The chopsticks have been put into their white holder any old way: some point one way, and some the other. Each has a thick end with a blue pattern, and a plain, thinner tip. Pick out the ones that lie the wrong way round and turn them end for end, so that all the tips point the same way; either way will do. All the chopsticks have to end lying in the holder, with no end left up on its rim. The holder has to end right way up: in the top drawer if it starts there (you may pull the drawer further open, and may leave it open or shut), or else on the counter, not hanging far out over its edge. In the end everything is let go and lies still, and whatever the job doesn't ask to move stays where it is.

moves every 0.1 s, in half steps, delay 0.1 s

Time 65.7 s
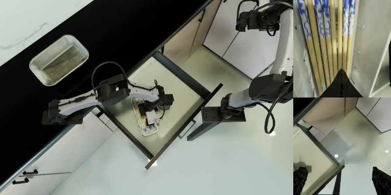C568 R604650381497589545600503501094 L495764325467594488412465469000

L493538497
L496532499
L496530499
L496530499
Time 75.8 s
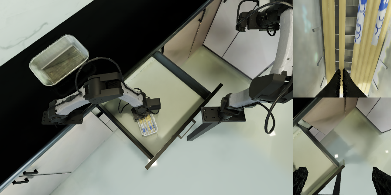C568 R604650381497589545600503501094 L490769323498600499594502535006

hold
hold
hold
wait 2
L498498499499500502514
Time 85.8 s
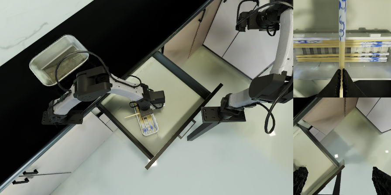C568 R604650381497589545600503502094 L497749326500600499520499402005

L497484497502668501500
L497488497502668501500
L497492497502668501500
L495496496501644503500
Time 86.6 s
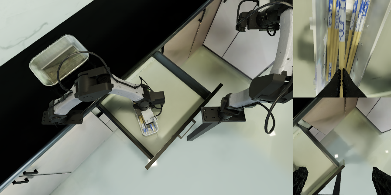C568 R604650381497589545600503502094 L497751326498600500409499458005

L500486494498512499500
L500486494498508499500
L500486494
L500486494
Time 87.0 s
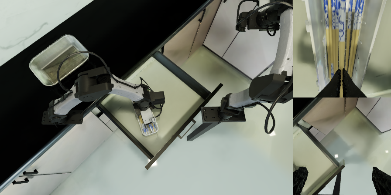C568 R604650381497589545600503502094 L497751326498600501406499465005

L500486494
L500488496
L500488496
L499488497
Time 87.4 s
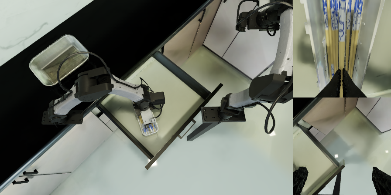C568 R604650381497589545600503502094 L497751325498600501406499466005

L499488497
L501488498
L503488497
L503490497
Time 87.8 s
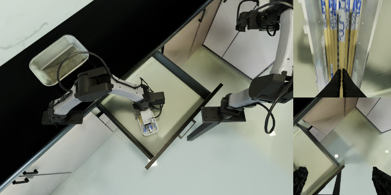C568 R604650381497589545600503502094 L497750325497600500406498466005

L503492499
hold
hold
hold
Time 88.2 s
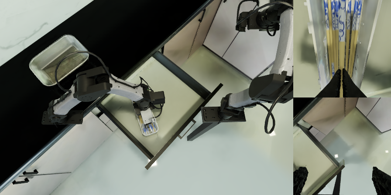C568 R604650381497589545600503502094 L497749325499600500406499466005

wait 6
L505526504501498496500
L512550507503498493500
L512572507502498494500
L512590507
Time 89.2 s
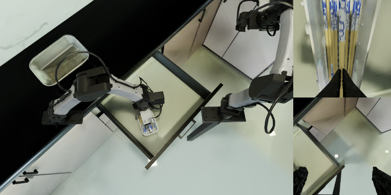C568 R604650381497589545600503502094 L497750325500600500406500466005

L502600505
L498596506
L500578506502498501500
L500566506
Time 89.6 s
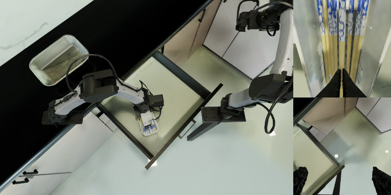C568 R604650381497589545600503502094 L497760325500600500406500466005

L499558504
L502550505
L502544505
L500540506502498501500
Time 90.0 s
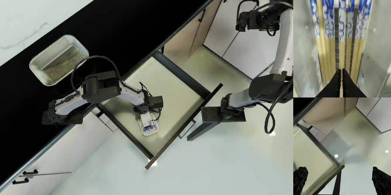C568 R604650381497589545600503502094 L497764325499600500406499466005

L498538506
L498538506
L500536506
L500536506
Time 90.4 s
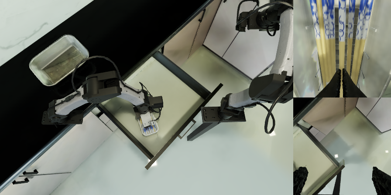C568 R604650381497589545600503502094 L497765325499600500406499466005

L502528505
L509514505
L513500505
L507500505
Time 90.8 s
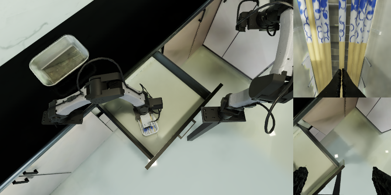C568 R604650381497589545600503502094 L496768325498600500406498466004

L499502504
L497502503
L497502503
L497502503
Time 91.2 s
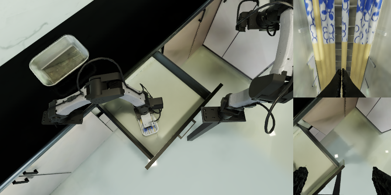C568 R604650381497589545600503502094 L497768325499600500406499466004

L497502503
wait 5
L496500499499500502509
L496498499499502502509
L496474499499500502505
L494450498
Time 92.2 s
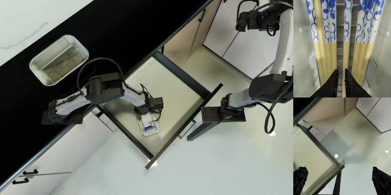C568 R604650381497589545600503502094 L497768325500600501406500466012

L496420499501500498500
L503390499500500494500
L516388502506500479500
L526406506510500468500
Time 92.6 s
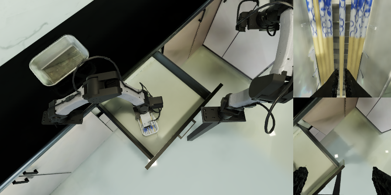C568 R604650381497589545600503502094 L497762325499600501406500466012

L523438507512500464500
L531458508513500460500
L545460507512502458500
L558452505514502454500
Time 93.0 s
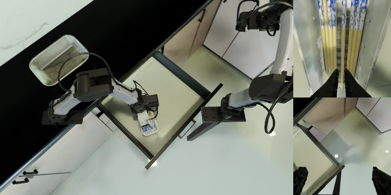C568 R604650381497589545600503502094 L495758326509599506407510466012

L567444504513502449500
L567442504514502447500
L559446503510502457500
L552448503507502466500
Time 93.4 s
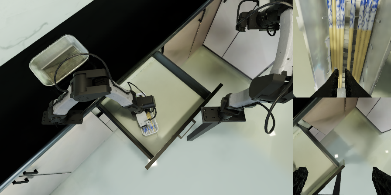C568 R604650381497589545600503502094 L497757327522597511409524467012

L549448502506502472500
L539450500504502478500
L533452498503502482500
L529454496502502484500
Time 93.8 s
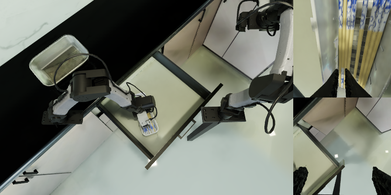C568 R604650381497589545600503502094 L499756328528595513411530467012

L527458497502502484500
L520472499501502487500
L507488498
hold
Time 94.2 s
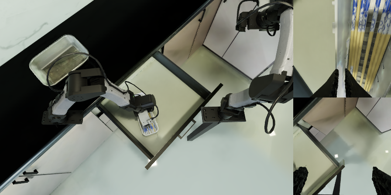C568 R604650381497589545600503502094 L503750327535593514413537468012

L498502499
hold
hold
L504530500501500498487
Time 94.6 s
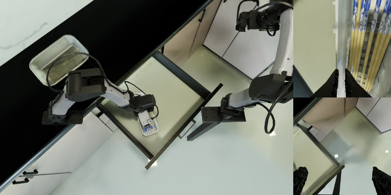C568 R604650381497589545600503502094 L503750327535593514413538468012

L508552501501500496488
L508570501500500494500
L498572499
L493570497
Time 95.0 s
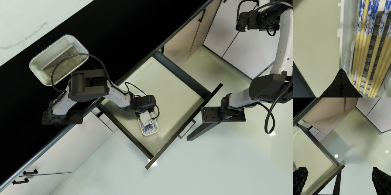C568 R604650381497589545600503502094 L505755328539591514415541468000

L492560499
L490560498
L486560497
L485552499
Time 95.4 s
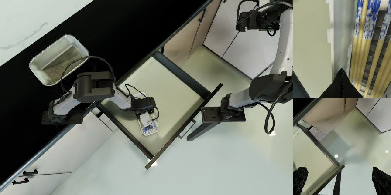C568 R604650381497589545600503502094 L506759328540590514415543468000

L484546498
L482544497
L477548498499500508500
L472552495498500510500
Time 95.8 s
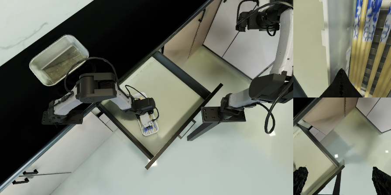C568 R604650381497589545600503502094 L506761328541590514416544468000

L471550497499500513500
L474544496498500510500
L477540498499500508500
L478538496499500508500
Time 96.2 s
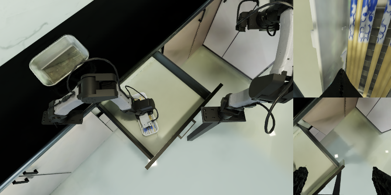C568 R604650381497589545600503502094 L505763328540590514415543468000

L477538498499500508500
L475538497498500510500
L475538497498500510500
L477532498499500508500
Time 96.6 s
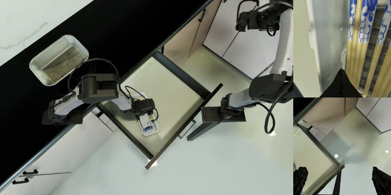C568 R604650381497589545600503502094 L504765328540591514415542468000

L488516498
L498504499
hold
hold
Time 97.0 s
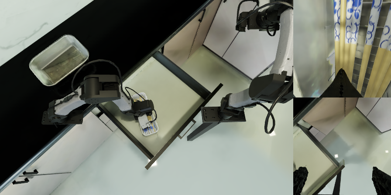C568 R604650381497589545600503502094 L502768327537592514414540468000

L500500500500500500514
L500500500500500500513
L500500500500500500510
hold
hold
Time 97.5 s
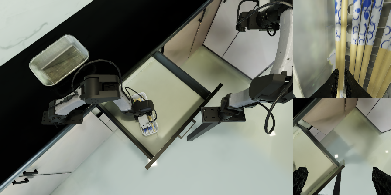C568 R604650381497589545600503502094 L502768327537592514414540468012

hold
L500506500
L498512499
L500510500
L502504501
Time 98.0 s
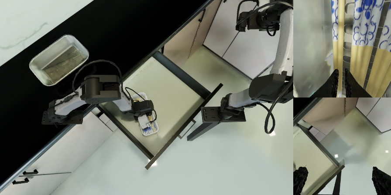C568 R604650381497589545600503502094 L502769327537592514414540468012

hold
hold
hold
hold
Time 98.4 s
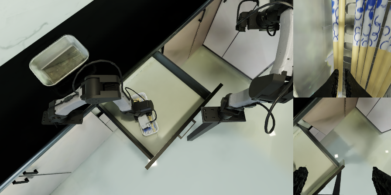C568 R604650381497589545600503502094 L502769327537592514414540468012

hold
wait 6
L500504500499500502494
L500504500499500502494
L498504499
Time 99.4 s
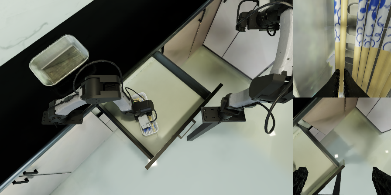C568 R604650381497589545600503502094 L503769327538591514414541468007

L494504498
L494492500
L492480499
L490448498500500504507
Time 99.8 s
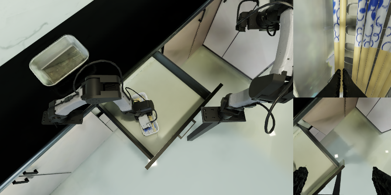C568 R604650381497589545600503502094 L503769327538591514414541468006

L490416498
L492388499500500504500
L506364500
L508378501495478507500
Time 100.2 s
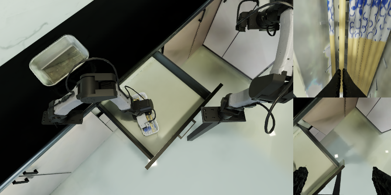C568 R604650381497589545600503502094 L500762327533593514412536468006

L492406499490456520500
L484436496480418535500
L478446496474388544500
L482458497471362536500
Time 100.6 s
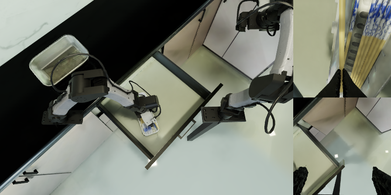C568 R604650381497589545600503502094 L504751327524596513419527448006

L467482496470348529500
L447498492468340526500
L454496491469334518500
L478486491472332506500
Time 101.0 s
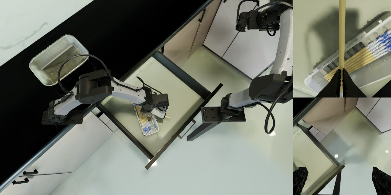C568 R604650381497589545600503502094 L504749328505599510469511406005

L493480497477330500500
L500480500479328494500
L503482499482328491500
L505484498485328488500
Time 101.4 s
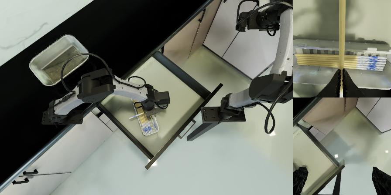C568 R604650381497589545600503502094 L502749327501600502545502411005

L509484499487328484500
L511484500489328479500
L518478503491326473500
L516470504496350473500
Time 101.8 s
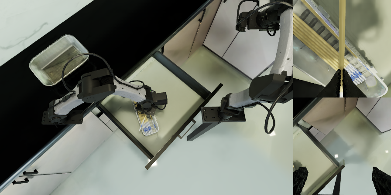C568 R604650381497589545600503502094 L498753325501600500595499470005

L518460503501374475500
L525448508502416477500
L531446510505448481500
L529446509506472483500
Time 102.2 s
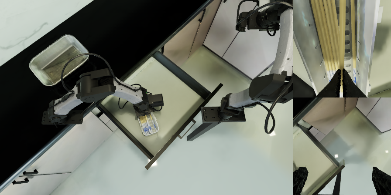C568 R604650381497589545600503502094 L496756324504600501597495525005

L524448509506484485500
L522448509508490486500
L521448508508494486500
L521452506507496488500
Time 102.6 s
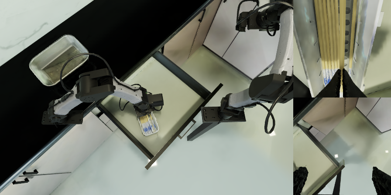C568 R604650381497589545600503502094 L497755324507600502594493533005

L518466505504498491500
L507484503
hold
hold
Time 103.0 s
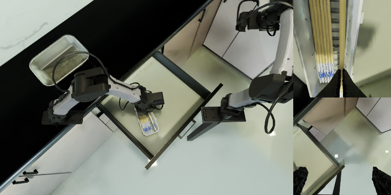C568 R604650381497589545600503502094 L500749325512599505593488535005

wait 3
L506524500
L513546499500502496500
L511570500
L503594499
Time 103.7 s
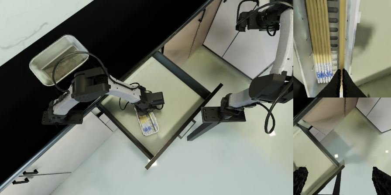C568 R604650381497589545600503502094 L501750325515599505593485535005

L486604497499502508500
L482598495498502510500
L484578496499502508500
L488566498500502506500
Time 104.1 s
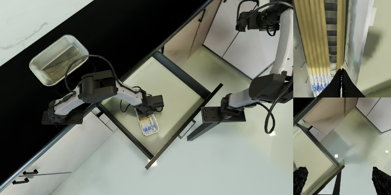C568 R604650381497589545600503502094 L501761325513599505593486535003

L493554497498502506514
L490548498500502506500
L490542498500502506496
L493538497500502506490
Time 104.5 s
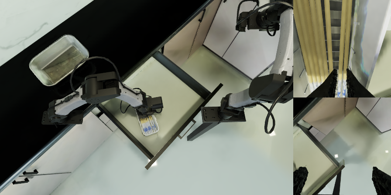C568 R604650381497589545600503502094 L500764325513599505593486535013

L494536498
L492536499500502506500
L493534497500502506500
L492532499
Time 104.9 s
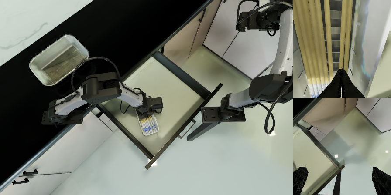C568 R604650381497589545600503502094 L500765325513599505593486535003

L492532499
L492528499
L494516498
hold
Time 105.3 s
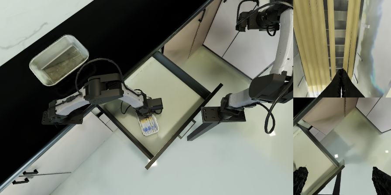C568 R604650381497589545600503502094 L499769325510599504593489535003

hold
hold
hold
hold
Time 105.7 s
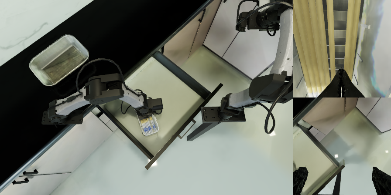C568 R604650381497589545600503502094 L499769325510599504593489535003

L500498500500502500510
L500496500500500500510
L498476499500500500506
L496456500
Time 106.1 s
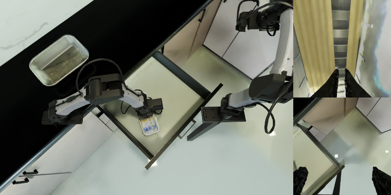C568 R604650381497589545600503502094 L499769325510599504593489534012

L492424499499500504500
L489392500
L483366500496500511500
L475358499494500517500
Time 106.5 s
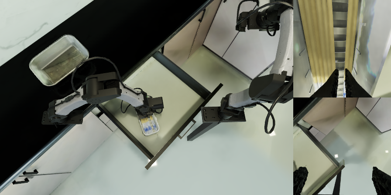C568 R604650381497589545600503502094 L499762325510599504593489534012

L472362500491498522500
L476364501489498522500
L475398499491498518500
L471430493490500513500
